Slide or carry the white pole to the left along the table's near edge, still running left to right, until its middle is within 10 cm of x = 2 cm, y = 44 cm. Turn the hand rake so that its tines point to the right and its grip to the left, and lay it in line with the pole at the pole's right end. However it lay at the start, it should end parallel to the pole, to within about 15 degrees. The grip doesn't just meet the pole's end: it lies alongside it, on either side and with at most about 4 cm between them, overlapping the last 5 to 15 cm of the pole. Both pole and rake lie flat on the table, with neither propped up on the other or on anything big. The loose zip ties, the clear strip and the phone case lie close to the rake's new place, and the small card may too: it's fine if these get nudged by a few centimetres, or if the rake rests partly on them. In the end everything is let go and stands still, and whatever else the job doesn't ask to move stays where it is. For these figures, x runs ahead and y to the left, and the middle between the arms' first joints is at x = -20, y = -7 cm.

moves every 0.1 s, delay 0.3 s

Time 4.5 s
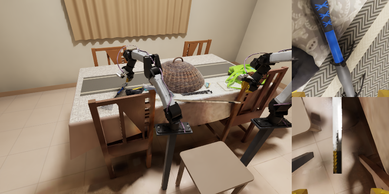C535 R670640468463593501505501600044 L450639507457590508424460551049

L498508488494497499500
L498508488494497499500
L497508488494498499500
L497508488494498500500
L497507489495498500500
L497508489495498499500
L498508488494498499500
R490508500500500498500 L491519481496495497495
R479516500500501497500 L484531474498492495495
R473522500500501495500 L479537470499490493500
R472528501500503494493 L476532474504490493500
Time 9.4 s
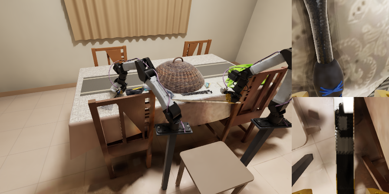C535 R649665467473596500506501600038 L437662499466594510413465535045

L499499498
L500498499
L500498499
L500498499
L500498499
L500498499
L500498499
L500498499
L500498499
L500498499
R500501500500500500491 L499501499500500500484
R500501500500500500491 L498504500500500500484
R500501500500500500467 L498504500500500500463
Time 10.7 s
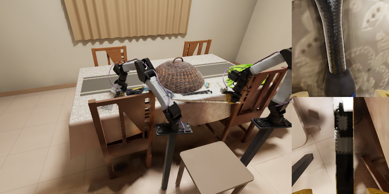C535 R649665467474596500507501600038 L437664497468594508412467535045

R500501500500500500471 L498504500500500500471
R500501500500500500489 L498504500500500500481
R500501499500500500489 L498504500500500500481
R500501499500500500489 L499504500500500500481
R500494500 L498489501502500502490
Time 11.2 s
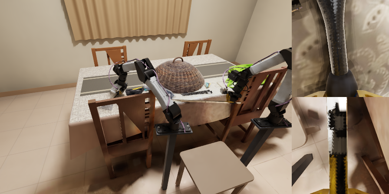C535 R649665467474596501507501600012 L437664497468595508412468535020

R499488500 L497474503504500504490
R499481501500500499490 L495459504507500506490
R498481502 L495459504507500506490
R498477502 L499446503507503506490
R499474502501500499490 L503433502508507506490
R499471503 L508426501508510506490
R484477504502498499490 L514429497505514505490
R469484504502497500490 L519440493502517503490
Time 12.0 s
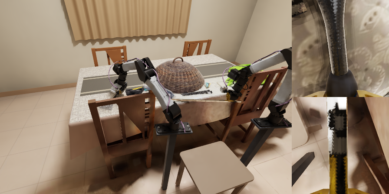C535 R649662467475597499506503600012 L437661497468594510412467534020

R459490504501496501490 L522453490500518500490
R455495505500495502490 L525461488498519499490
R455497506500496502490 L526462487497520499490
R457496507501496502490 L526460487497519499490
R455496506501496502490 L525458488498520500490
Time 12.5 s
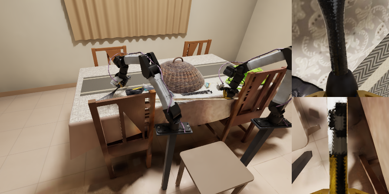C535 R640657468477597499502501600012 L443646494471594516418467546020

R455497507501496502490 L525459489499520501490
R456497507501496502490 L525462490499520501490
R455496506500496502490 L524466492498521501490
R455496505500496501490 L524470495498522501490
R456496505500495501490 L523473496498521501490
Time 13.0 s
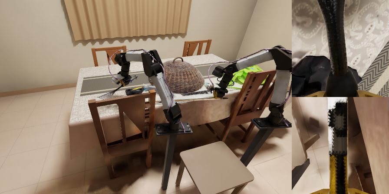C535 R623658470477597498495501600012 L451640489480597516427475564020

R456497503500495501490 L522474498499521502490
R456497503499495501490 L522475501500522502490
R458497503499495501490 L521476503501522502490
R458498502499495501490 L519480505501522503490
R458498501499494500490 L518483506501522503490
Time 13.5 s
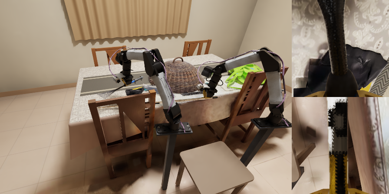C535 R605659472477597497488501599012 L457638486487598514441481579020

R458498501499494500490 L517484507501522503490
R461501500499495500490 L516486509502522503490
R467503499498496501490 L514488510502521503490
R472503499498497501490 L512491510502519503490
R478502499498497501490 L510491509502517502490
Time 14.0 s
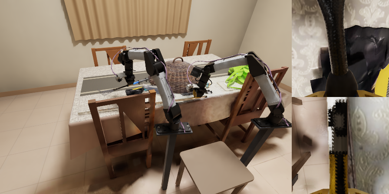C535 R587660474477597496481500598012 L462639488493599514460485590020

R483503498 L509493509502515502490
R487504497 L509495509501514502490
R489505498 L508496509501513502490
R490506498 L508497509501512502490
R491506498498499501490 L507497508501511502490
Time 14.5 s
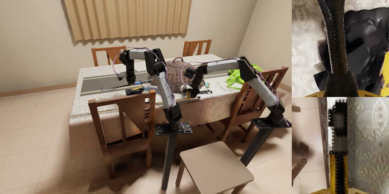C535 R576663475476597495477500597012 L465639490495599515477484596020

R492506497 L506496508501510502490
R492505497 L506497508501510502490
R492506497 L506497508501509501490
R494507496 L505495508502507501490
R496507496 L504493507502505502490
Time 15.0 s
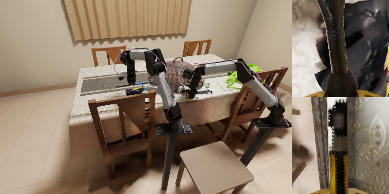C535 R573665476476597494477500597012 L466641491496599514487485598020

R497507496 L504491507502504502490
R497507496 L503490507502504502490
R497507496 L503491507502504502490
R497507496 L503490507502504502490
R497507496 L503490507503504502490
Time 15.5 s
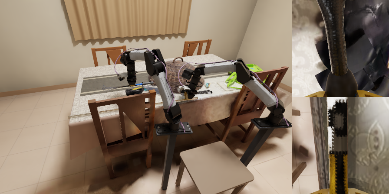C535 R573665476476597494477500597012 L467642491498599514490486599020

R497506497 L503489507503504502490
R498506497 L502489507503503503490
R499506497 L502489507503503503490
R500506497 L502489507503503503490
R500506497 L502489507503503503490
R500506497 L502489507502503503490
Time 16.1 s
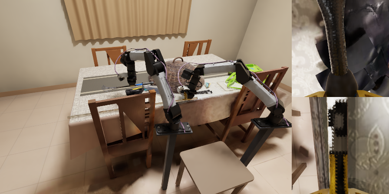C535 R572665476476597494477501597012 L467642491498599514491486599020

R500506497 L502489507502503503490
R500506497 L502489506503503503490
R500506497 L500489505503502503490
R500506497 L499489505502502503490
R500506497 L500490504502502502490
R500506497 L499489504502502502490
R500506497 L499489505503502503490
R500505497 L499489505503502503490
R500505497 L500489505502502503490
R500505497 L500489504502502502490
R500505497 L499489504502502502490
R500505497499500501527 L510489503502510503490
R500505497499500501527 L521488500501518503490
R499489499501500503533 L527489500500522502490
R500500500500500500514 L500500500500500500490
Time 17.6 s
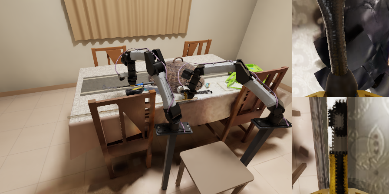C535 R572665475475597494477501597015 L468642492498599514493486599020

R500500500500500500507 L500500500500500500490
R501500502 L497498499
R502500502 L498498500
R502499502 L500498501
R502500502 L500498501
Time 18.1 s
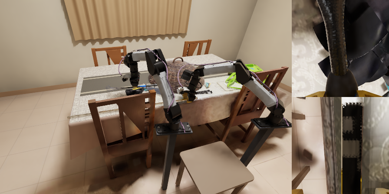C535 R571666473474596491476503597051 L473645491502599510504490599020

R500485504502501502500 L500496502500505501490
R498470505504501505500 L501494502500510501490
R496456506506501507500 L501492503499515501490
R496454506506501507500 L501490504500514501490
R504441505506502510506 L503488505500516502490
R513429505507504513506 L505488503500518502490
R511429508507504513500 L505490503500514501490
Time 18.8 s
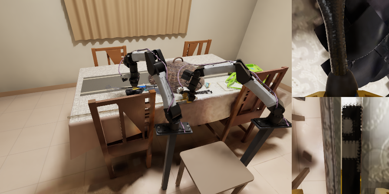C535 R571666473473596491476503597051 L473646491503600509510491599020

R507424513508506516500 L504491503499515501490
R515432514507508517500 L506491504499516501490
R533442509505510515500 L507490505499518502490
R540443509504512515500 L508490505499520502490
R525444514506510515500 L506490504500516502490
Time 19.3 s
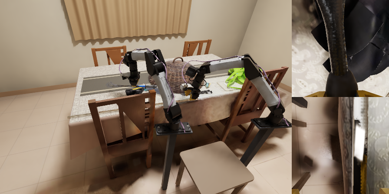C535 R574656469466594492476500597056 L473644491504600508526491596020

R521444514507509516507 L504491504500516502490
R524447511506509516507 L504491503499517502490
R536449506505511516500 L504490505499519502490
R528450510505510514500 L504491505500516502490
R526448511507510515500 L504491504500516502490
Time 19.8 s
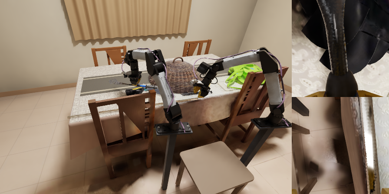C535 R588649467458590493486501599061 L475642493505600506543492590020

R527450509507510516500 L504491503499517502490
R538453504505511515500 L503490504499518503490
R529455507506509513500 L503491504500515503490
R527453508507509514507 L503492503500516503490
R530456505507509514507 L502491503500517502490
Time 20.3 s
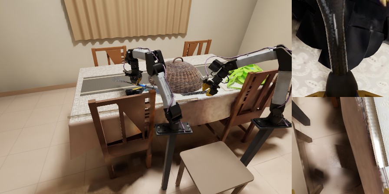C535 R602643465449586497497502600063 L476641494505600505559493581020

R540457502506510514500 L501490504500519503490
R531459505506509512500 L501491504500516503490
R530459504507509512500 L502491503500516502490
R533461501506509512500 L502491503499517502490
R543462498505510512500 L501490503500519502490
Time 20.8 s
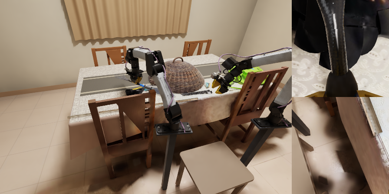C535 R615636464440580503507502600069 L476640495505600504572494569020

R534463500506509511500 L501491502500516502490
R533465497506508510507 L502491501500516502490
R536468494506507510507 L502490502500517502490
R544468493505509510500 L502490503501519503490
R535470494506507509500 L502491502501516502490
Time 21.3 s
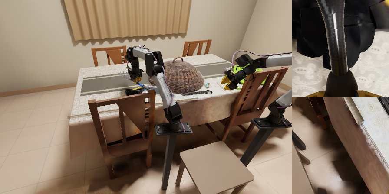C535 R627628463431572511518502598071 L476639496505600503583494555020

R533471491506505509500 L503490501501516502490
R536473489506505508500 L503489501502517503490
R543471488506507509500 L503488501503519504490
R533474488507505507500 L503488502504515503490
R517481486506501505500 L505485500504519503490
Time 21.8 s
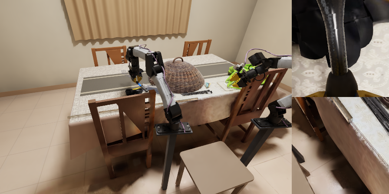C535 R640621462426564519529504596076 L476638496504600502592495539020

R505486487505498502500 L505478500505523504490
R503488491505498501500 L508474498505528504490
R504488494506500500500 L511470496506530504490
R504487495507500500500 L516469493505531503490
R504487496507501500500 L519469492503531502490
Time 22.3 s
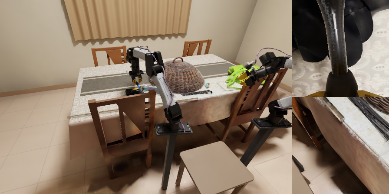C535 R649617461423559524534506594076 L477640495505600500598496519020

R504488496507501500500 L523471490503532502490
R505488497507501500500 L528474487503532501490
R505487497507501500500 L533476483503532501490
R505487497507501500500 L535475486505531501490
R504487496507501500500 L538476488507531502490
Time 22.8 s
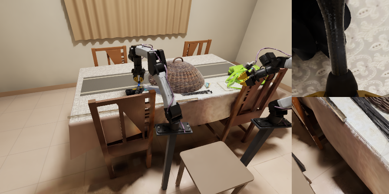C535 R649617460422558523533507594076 L482636492505600498599495484020

R504487496507501500500 L541479490507531501490
R504487497507501500500 L544482490506530501490
R505487497506502500500 L545484492506528500490
R505487497507502500500 L535486495506522500490
R505487497507502500500 L535487495506520500490
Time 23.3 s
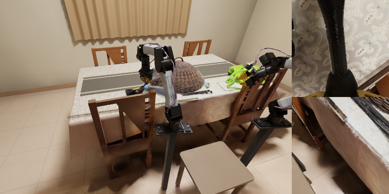C535 R649617460422558523533506594076 L497633485506600495586493450020

R505487497506501500500 L538488496506520500490
R505487497507501500500 L537489495505518499490
R504487497506501500500 L541489496505519499490
R504487497507501500500 L543491497505519499490
R505487497507502499500 L543492496505518498490
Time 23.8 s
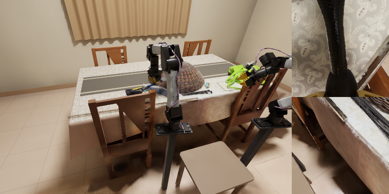C535 R649617460422558523533506594076 L512633482505600495569493428020

R505487498506502499500 L545493497504518498490
R505487498506502500500 L546493499504518498490
R505487498507502500500 L547494500504518497490
R505487498507502500500 L548496500504517497490
R505487498507502500500 L547497501503516497490
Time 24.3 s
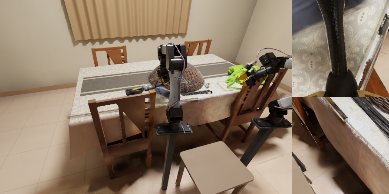C535 R649617460422558523533506594076 L528634481504600494549492413020

R505487498506502500500 L547499502503515496490
R505487498506502499500 L535498502502511496490
R505487497507502500500 L535501505501508496490
R505487498507502500500 L540503507500506496490
R505487498507502500500 L546504510501505496490
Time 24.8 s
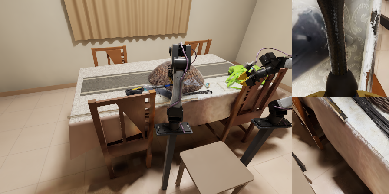C535 R649617460422558523533506594076 L546635481503600495529494404020

R505487498506502499500 L540500509502503496490
R505487498506502499500 L540500510502500496490
R505487498507502500500 L541500511501498495490
R505487498507502500500 L546502514501498495490
R505487498507502500500 L538501510501498495490
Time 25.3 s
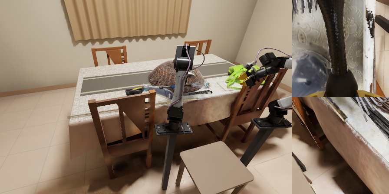C535 R649617460422558523533506594076 L560639483502600493518493402020

R505487498507502500500 L541501508500498495490
R505487498507502500500 L542500509500497495490
R505487498507502500500 L547502513500497495490
R505487498507502500500 L536501508499497496490
R505487498506502500500 L538502504498498496490
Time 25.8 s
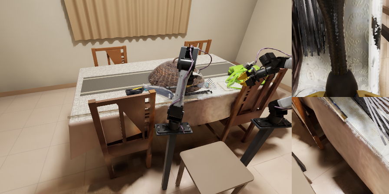C535 R649617460422558523533507594076 L573642488502600494518493402020

R504489498506501499500 L540501503497498496490
R503492499504501499500 L546501507498498496490
R503494500 L537501503498498496490
R503494500 L537503499497498497490
R502494500 L536503498496498497490
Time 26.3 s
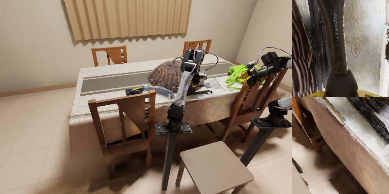C535 R649615460422557525533503594076 L587646494503600495519495402020

R502494500503501499500 L539504502497498496490
R503494500503501499500 L534504500497498497490
R503494500503501499500 L525507494496498498490
R502494500503501499500 L518507492496498498490
R502494500503501499500 L512506492496498498490
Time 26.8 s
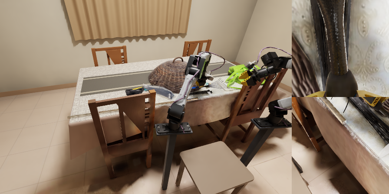C535 R649616459422557525533504594076 L602651498505600496519495402020

R503494500503501499500 L512505494497499497490
R503494501503501499500 L513503496498499497490
R502494500503501499500 L513502497499499496490
R502494500503501499500 L513501498499499496490
R503494501503501499500 L512501498499499496490
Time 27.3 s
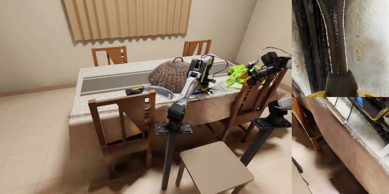C535 R649616459422557525533504594076 L606656497503600493519493402020

R503494501503501499500 L513503498499500496490
R502494501503501499500 L513501498499500496490
R502494500503501499500 L513497498500500495490
R503494500503501499500 L512494499500500495490
R503494501503501499500 L511494498500500496490
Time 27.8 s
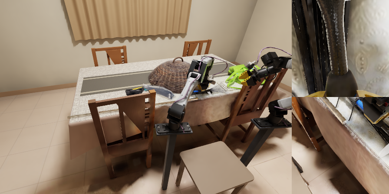C535 R649616459422557525533504594076 L607659497503600492521492402020

R502494501503501499500 L510494497500500496490
R502494500503501499500 L510494497500500496490
R502494501503501499500 L509494497499500496490
R503494501503501499500 L509494496499500496490
R503494501503501499500 L509494496499500496490
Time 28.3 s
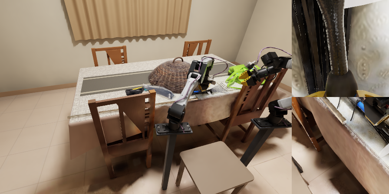C535 R649616459422557525533504594076 L608660498503600493520492402020

R502494501503501499500 L509494496499500496490
R502494501503501499500 L508494496499500496490
R502494501503501499500 L508494496499499496490
R503494501503501499500 L508495497499500497490
R503494501503501499500 L507495497
R502494501503501499500 L507494497
R502494501503501499500 L506495496
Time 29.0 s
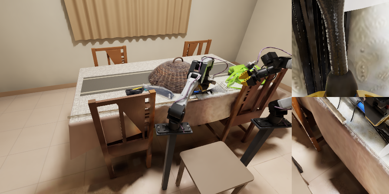C535 R649616459422557525533504594076 L608660498504600493520492402020

R502494501503501499500 L506495497
R502494501503501499500 L505495497
R502494501503501499500 L505495497
R502495501 L505497496
R502496502 L505497496
R502497502 L505497496
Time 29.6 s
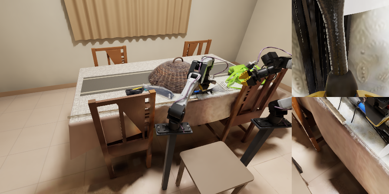C535 R649615459422557526533503594076 L609659498505600493520492402020

R502497502 L505497496
R502497502 L505496496
R502497502 L504496496
R502498503 L503497497
R502497503 L503497497
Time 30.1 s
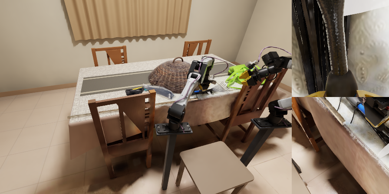C535 R649615459422557526533502594076 L609659498505600493520492402020

R501497503 L503497497
R501497503 L503497497
R501498503 L503497497
R501497503 L503497497
R501497503 L503497497
R501497503 L503497497
R501497503 L503497498
R501497503 L502497498
R501498502 L502497498
L502498498
L501498498
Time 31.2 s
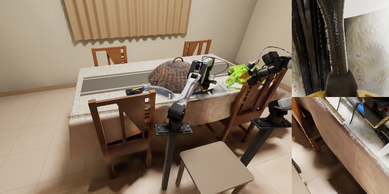C535 R649614459422557527534502594076 L610659498506600493520492402020

L501498498
L502498498
L503504495
L504509493
L505514490
L506508492
L504504495503500500521
L503503498503500500521
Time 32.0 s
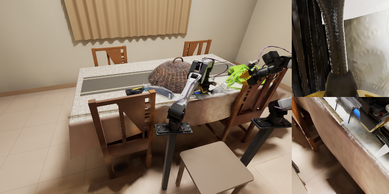C535 R649614459423557527534501594076 L610662496506599490521489403020

L501500501503500500518
L500498503503500500500
L500497505503500500500
L500497505503500500500
L502476508508499497509
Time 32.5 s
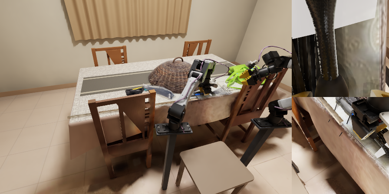C535 R650614459423557527534501594076 L611664493507599489520488403040

L504455510512499494509
L499437508514498491512
L492424505516497489507
L476430494513494488507
L464442487510492488500
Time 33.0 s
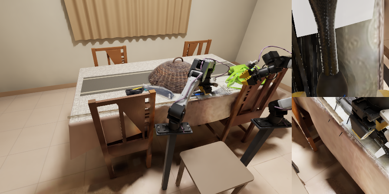C535 R650614459423557527534501594076 L612661493509599492520491402050

L454455484507490488505
L453460485507489488500
L456461484508489487505
L458460481508490487500
L458459480508490486505
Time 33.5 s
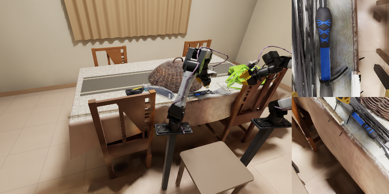C535 R650614459423557527534501594076 L599638486520598503527498404060

L457460479507490487500
L456462478507491488505
L456464476506492488500
L471477481504495492500
L487489487502499495500
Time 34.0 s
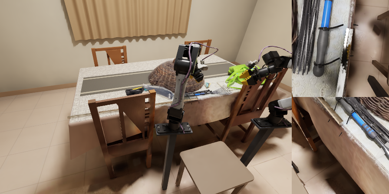C535 R650614459423557527534501594076 L580623477533593515541500409067

L499499493
L501504495
L501503497
L501503497
L500503497
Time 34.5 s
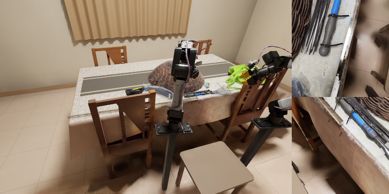C535 R650614459423557527534501594076 L570615473539589522549500413070

L500503497
L500503497
L500503497
L500503498
L500503497
L500502498
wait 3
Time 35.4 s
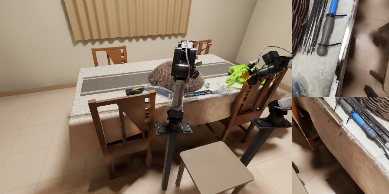C535 R650614459423557527534501594076 L570615472540589521548499413070

hold
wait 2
L500498501
L500497501
L500497501
L501497501
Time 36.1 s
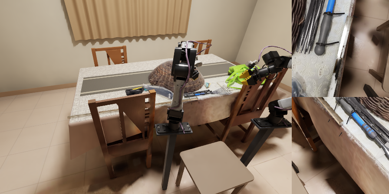C535 R650614459423557527534501594076 L570616472540590520547499412070

L501497501
L500498501
L500497501
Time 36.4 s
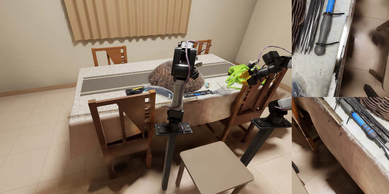C535 R650614459423557527534501594076 L570616472540589520547499412070

done
